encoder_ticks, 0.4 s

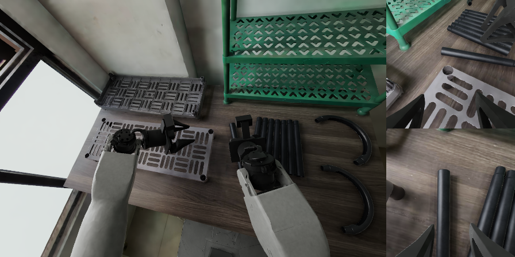R joints 2 -9 26 99 -20 -54 -18, 528 -26 86, 60 17 -78, 29 -96 1, 39. L joints -6 3 9 -95 -24 11 72, 516 158 122, 43 -75 -50, -87 -50 1, 57. Camera 333 -2 623, 37 27 -89, 21 -96 -20
2073,1949,2348,3176,1822,1439,1842,39,1983,2087,2150,962,1771,2172,2866,57

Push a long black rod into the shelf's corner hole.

2071,1944,2356,3176,1806,1440,1838,40,1983,2084,2151,957,1767,2173,2858,58
